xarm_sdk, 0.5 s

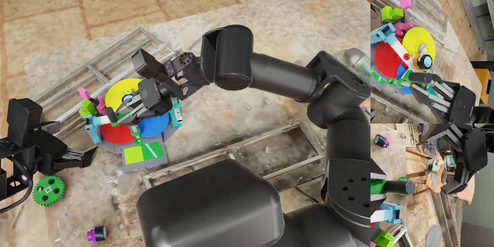R 403 58 311, 2 86 -50, 100 -1 2, 20. L 376 161 327, 50 -65 -58, -80 -61 0, 106. Camera 12 44 877, 48 -18 -86, -35 -94 0
right.set_servo_cartesian([402.5, 58.0, 310.6, 177.3, -59.8, 91.5])
right.set_gripper_position(161)
left.set_servo_cartesian([375.8, 160.5, 326.7, -179.5, -54.8, -53.1])
left.set_gripper_position(849)

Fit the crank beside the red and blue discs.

right.set_servo_cartesian([402.3, 57.5, 275.1, 177.2, -60.8, 91.3])
right.set_gripper_position(0)
left.set_gripper_position(850)
